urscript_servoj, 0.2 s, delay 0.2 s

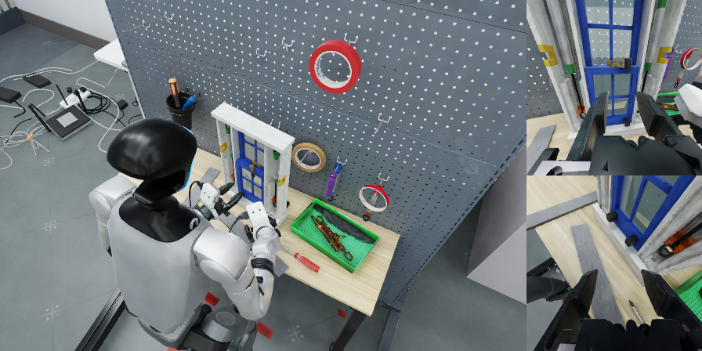R joints -18 -17 18 0 -10 24 30, 272 -45 69, 53 57 -63, 78 -61 10, 62. L joints -8 13 -35 2 -2 -22 24, 283 33 178, 97 -25 6, -25 -97 1, 38. Camera -223 -360 1014, 55 32 -77, 51 -86 0
servoj([-0.3171, -0.2960, 0.3130, -0.0013, -0.1685, 0.4244, 0.5297]) # right
rq_move(60) # right
servoj([-0.1418, 0.2354, -0.6044, 0.0404, -0.0398, -0.3925, 0.4115]) # left
rq_move(136) # left

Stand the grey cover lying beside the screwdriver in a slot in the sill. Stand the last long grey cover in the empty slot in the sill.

servoj([-0.5115, -0.3131, 0.4889, 0.0336, -0.1710, 0.5985, 0.6617]) # right
rq_move(59) # right
servoj([-0.0920, 0.3397, -0.4847, -0.0954, -0.2589, -0.1324, 0.3790]) # left
rq_move(102) # left
